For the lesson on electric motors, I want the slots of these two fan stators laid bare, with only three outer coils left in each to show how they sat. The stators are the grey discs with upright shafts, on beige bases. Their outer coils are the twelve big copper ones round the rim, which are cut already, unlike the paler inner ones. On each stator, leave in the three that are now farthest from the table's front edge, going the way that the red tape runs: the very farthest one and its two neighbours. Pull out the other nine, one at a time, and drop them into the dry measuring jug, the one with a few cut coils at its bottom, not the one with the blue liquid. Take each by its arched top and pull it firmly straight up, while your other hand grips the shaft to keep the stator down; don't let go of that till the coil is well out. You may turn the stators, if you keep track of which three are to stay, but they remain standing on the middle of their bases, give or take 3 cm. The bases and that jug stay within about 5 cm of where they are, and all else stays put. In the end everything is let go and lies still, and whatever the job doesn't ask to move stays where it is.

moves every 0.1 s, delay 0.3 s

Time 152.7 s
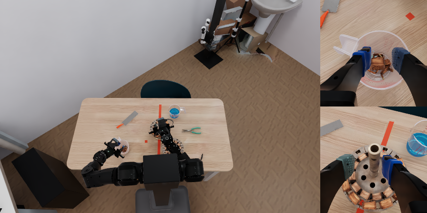C561 R489801387472557577594500534040e537780308 L428817355545563563581501441031e408745292

R506500503501482498500 L538496516502505498500
R506501503501482498500 L537498516502505498500
R505500504501482498500 L538498516502506498500
R505500504500482498500 L537498516502506498500
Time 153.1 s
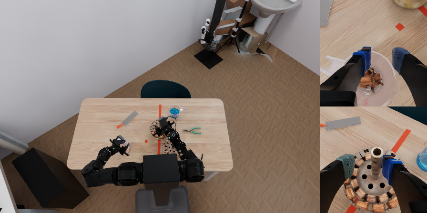C561 R488800386451556567580500560040e544778311 L438815359548563561578501437031e408747294

R504499504501481499500 L537497516502505498500
R504499504501481499500 L538498515501505498500
R504500504501482498500 L538498515501506498500
R503499504501485499492 L537498516502506498500
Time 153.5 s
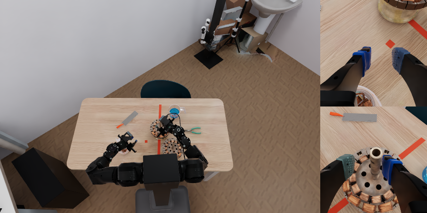C561 R488800386434556551561499580040e548775317 L451815366553561559573501432031e412752298

R503499504501488499492e510483521 L535499516502505499500
R503499503500492499485e511483518 L531500513501504499500
R506500504500494497489 L528500511501504499500
R504500503500497498472 L521501510501503499500
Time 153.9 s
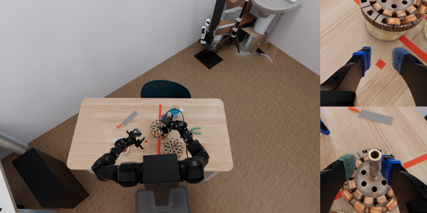C561 R488800386424555535541500591033e550771323 L465815371559559555568501427031e416758304

R502501501500499500477 L518502508
R500502498500499500487e508492505 L514503507500502500500
R499502497500499500487e509490506 L512503505
R504507496499499496487 L508503504
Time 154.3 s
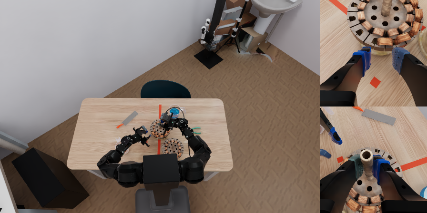C561 R489800388424556532538498593014e552767327 L474815375562558554565501424031e421762308

R505509496499499495490 L505502503
R505511496499499495490 L503503502
R506512496498499495490 L502502502
R505511496499499495490e507490506 L504503502
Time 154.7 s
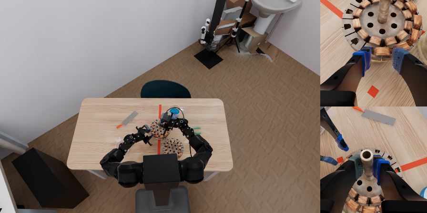C561 R489800388424556532538498593014e554765329 L477817376563557553564501423031e423763310

R505511496499499495490e508489506 L504504502
R505511496499499495490 L504505502
R505511496499500496490 L504505503
R505511496498500496490 L503503502
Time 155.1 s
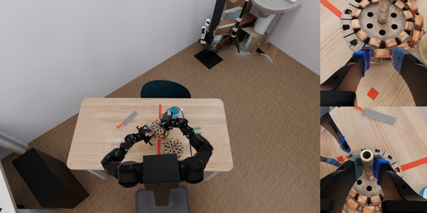C561 R489800388424557532537497593014e554764329 L478818377562558553564501423031e424764311

R505511496498500496490 L502500501
R505510496498500496490
R505510496498500497490
R505510496498500497490
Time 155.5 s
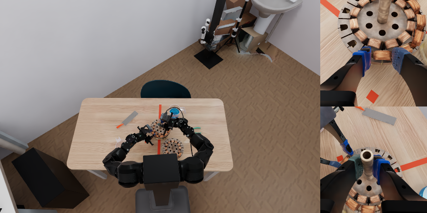C561 R489800388424557532536497593014e555763330 L479819378562558553564501423031e426765312

R505510496499500497490
R505510496499500497490
R504510496498500497490
R505510496498500497490 L500503500500501499500
R504510496498500497490 L500506500
R504510496498500497490 L500506500
R504510496498500497490 L501505500
